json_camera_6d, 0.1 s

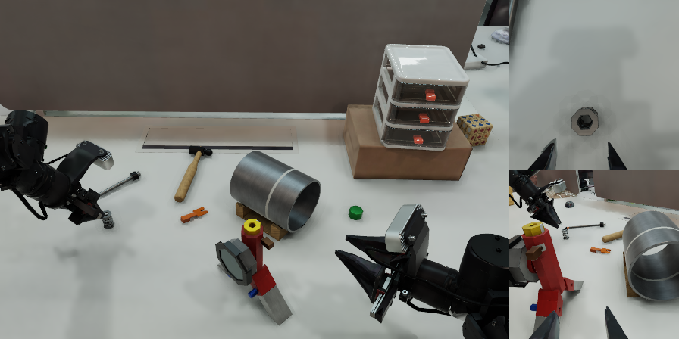R 138 116 609, -81 -30 50, 58 -52 63, 31. L -299 76 770, 29 40 87, 81 37 -45, 33. Camera 606, 0 -77 -63
{"right": {"position": [0.138, 0.116, 0.609], "rotation": [-0.071, -0.799, -0.597, 0.577, -0.521, 0.629], "gripper": 0.031}, "left": {"position": [-0.299, 0.076, 0.770], "rotation": [0.505, -0.834, 0.221, 0.813, 0.374, -0.446], "gripper": 0.033}}

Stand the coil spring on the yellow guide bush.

{"right": {"position": [0.138, 0.116, 0.609], "rotation": [-0.071, -0.799, -0.597, 0.578, -0.521, 0.628], "gripper": 0.033}, "left": {"position": [-0.293, 0.088, 0.789], "rotation": [0.492, -0.840, 0.229, 0.823, 0.364, -0.435], "gripper": 0.032}}
